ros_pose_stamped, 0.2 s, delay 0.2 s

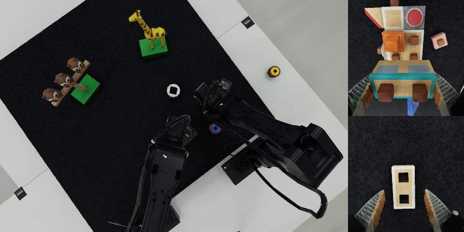R 285 -248 43, 16 -22 -96, -87 -49 -3, 52. L 242 1 154, 2 0 -100, -99 -12 -2, 63. Camera 294 -49 833, 5 -3 -100, -57 -82 0
right_pose: {position: {x: 0.2847, y: -0.2485, z: 0.0434}, orientation: {x: 0.855, y: -0.500, z: 0.125, w: 0.056}}
right_gripper: {position: 0.0519}
left_pose: {position: {x: 0.2421, y: 0.0014, z: 0.1537}, orientation: {x: -0.748, y: 0.664, z: -0.006, w: 0.005}}
left_gripper: {position: 0.0633}

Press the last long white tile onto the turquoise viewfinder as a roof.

right_pose: {position: {x: 0.2875, y: -0.2505, z: 0.0248}, orientation: {x: 0.855, y: -0.500, z: 0.125, w: 0.054}}
right_gripper: {position: 0.0513}
left_pose: {position: {x: 0.2423, y: 0.0006, z: 0.1341}, orientation: {x: -0.748, y: 0.664, z: -0.005, w: 0.010}}
left_gripper: {position: 0.0416}
